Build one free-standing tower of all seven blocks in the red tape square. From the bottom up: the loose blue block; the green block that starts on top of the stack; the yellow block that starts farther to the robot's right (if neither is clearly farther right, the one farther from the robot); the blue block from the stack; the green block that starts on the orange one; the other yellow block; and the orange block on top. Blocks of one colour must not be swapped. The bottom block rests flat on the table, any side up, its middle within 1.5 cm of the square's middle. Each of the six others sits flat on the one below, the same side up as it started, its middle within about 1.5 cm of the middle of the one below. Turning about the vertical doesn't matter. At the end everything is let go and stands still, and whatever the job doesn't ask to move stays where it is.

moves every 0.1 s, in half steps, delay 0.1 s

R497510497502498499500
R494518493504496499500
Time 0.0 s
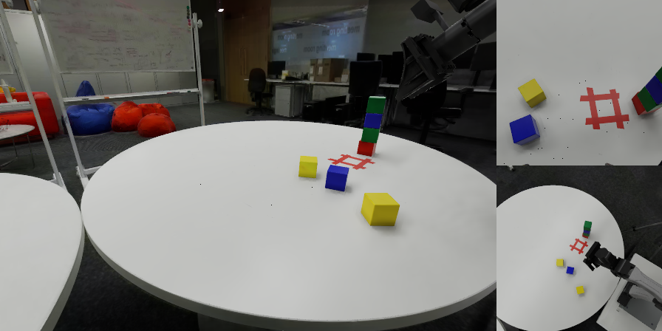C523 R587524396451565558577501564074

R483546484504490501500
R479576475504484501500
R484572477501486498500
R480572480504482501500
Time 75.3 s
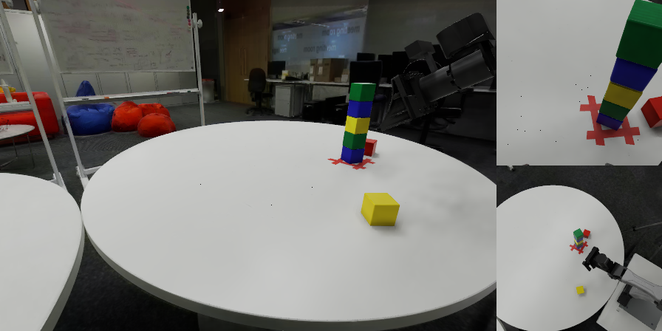C523 R584543399444554563575500567074

R480520410502440501500
R480520410502440501500
R482524408502440501500
R485526405500440500500
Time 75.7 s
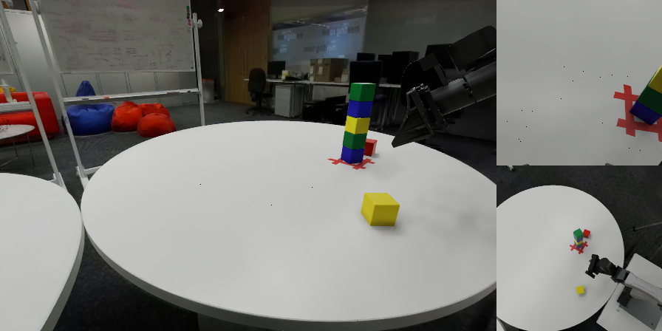C523 R583549387431556545555501583074

R487514429502454501500
R489516428502456499500
R492520423502456499500
R494518431500462500500
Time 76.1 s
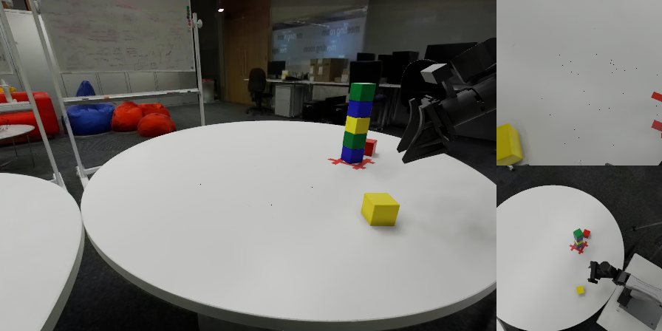C523 R581554376423557529536501593074

R498522430500464500500
R498518436500468500500
R498518436502468501500
R495512443502472501500
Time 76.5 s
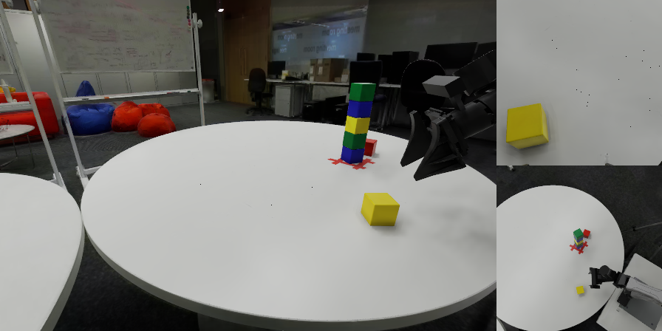C523 R580559367421559516521502598074

R497506459502478501500
R496500468503482503500
R497498474503486503500
R499500471501486504500
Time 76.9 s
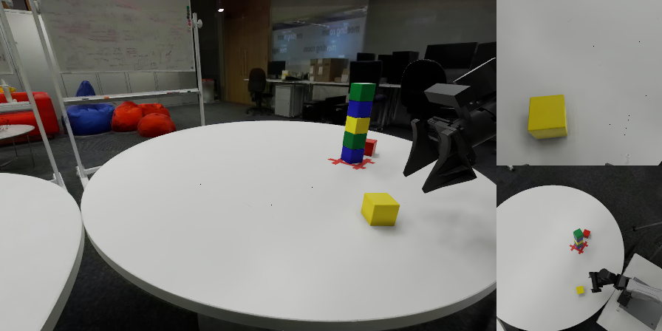C523 R580563361421561508511502599074

R497498474502488506500
R496496478503490505500
R494494479503490505500
R493492481504490507500
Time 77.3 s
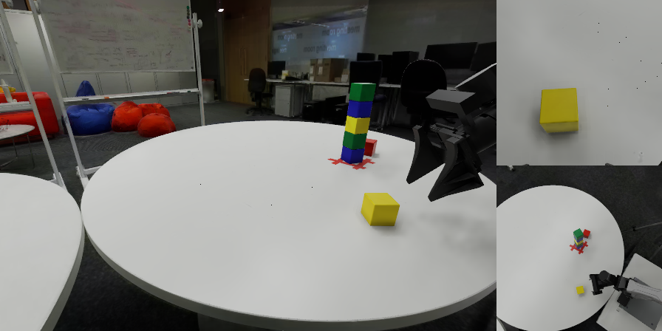C523 R581565357421562504507503600074

R493488489504492507500
R495486495504496507500
R493484498505496509500
R493482498505496509500
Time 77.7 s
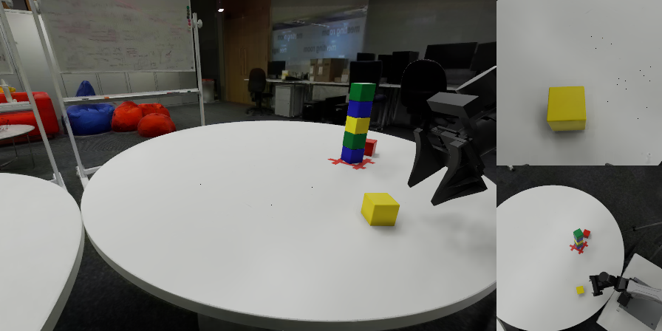C523 R581566355422562502505503600074

R494484500504496507500
R494482500504496507500
R494484500504496507500
R494488500503496505500
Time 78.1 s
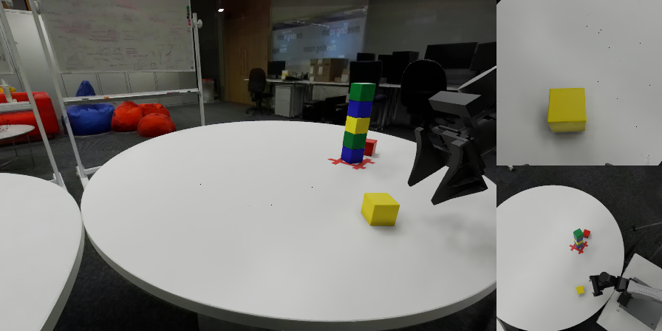C523 R580565355421561502505502600074

R496492499
hold
hold
hold
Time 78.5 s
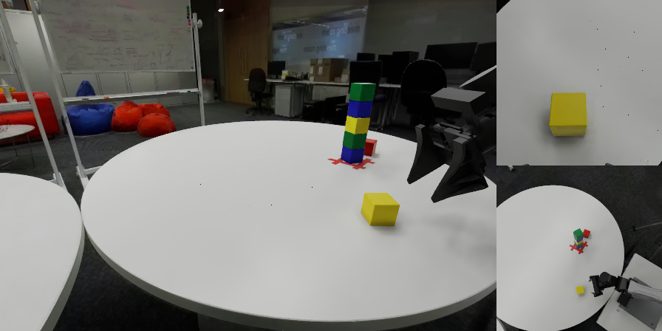C523 R580564355419559502503501600074

R484510500
R469520502
R449536503
R442542509
R450530513502508501500
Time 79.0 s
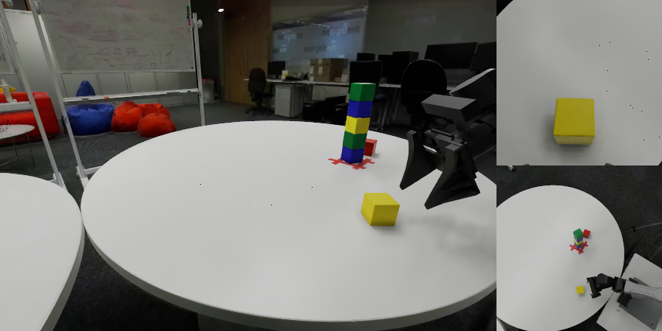C523 R575568354420560498499502600074

R455522518503510503500
R458514520503510505500
R460516519503510505500
R463512516503508503500
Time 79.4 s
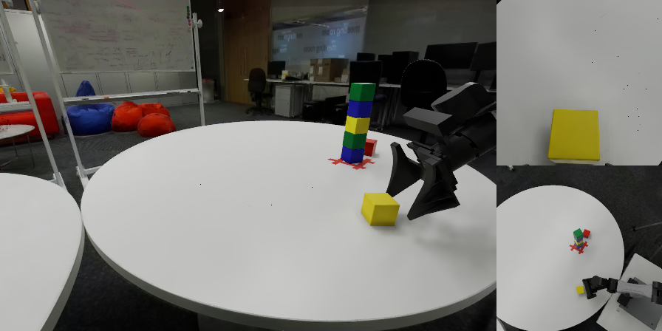C523 R569573354421561498499502600074

R465504518503508505500
R474498517503508505500
R474496517503508505500
R473496515503508503500
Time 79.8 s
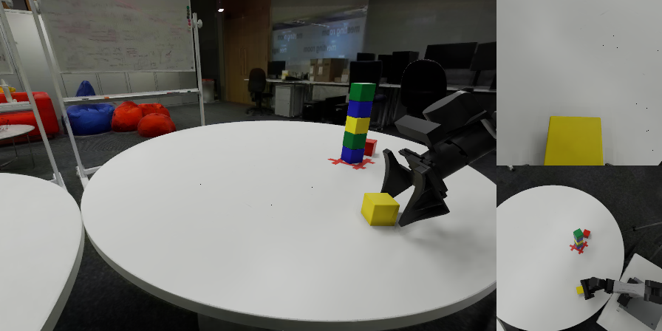C523 R566576354420560498499502600074

R473500514501508502500
R473502514501508502500
R476498517501508504500
R481494515503508503500
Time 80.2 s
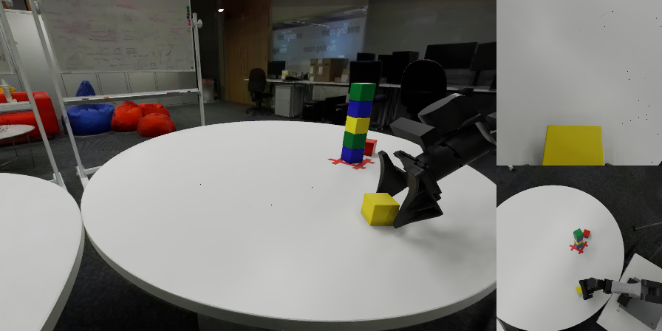C523 R564577354420560498499502600074

R485492514502508501500
R487490514502506501500
R489492513501506502500
R491494513501506502500
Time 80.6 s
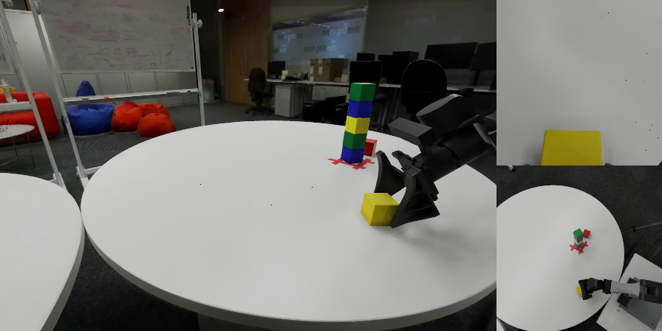C523 R562577354420560499499501600074

R492498510500506500500
R495500505
R499500504
hold
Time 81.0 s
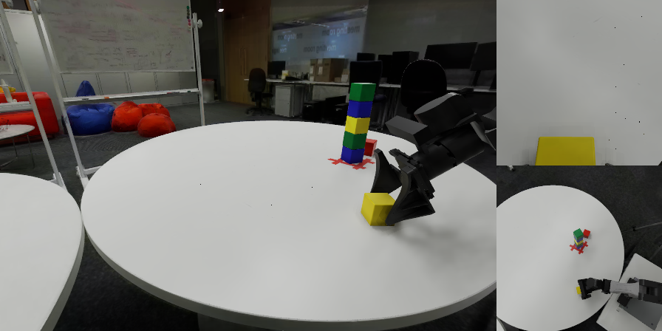C523 R561577356419559501502501600074

hold
hold
R501500498500500500461
R501500498500500500461
